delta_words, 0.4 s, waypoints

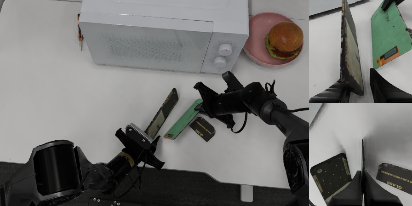R 136 884 303, -49 86 18, 64 49 -59, 2. L -7 913 223, 50 57 65, 78 1 -62, 27. Camera 942, 0 94 34, 100 0 0

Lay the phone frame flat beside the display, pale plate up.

R right 10 up 8 near 4 tipaway 5 ccw 1 tipleft 4 close 2 L right 8 up 24 away 10 tipnear 6 ccw 4 tipleft 4 open 1
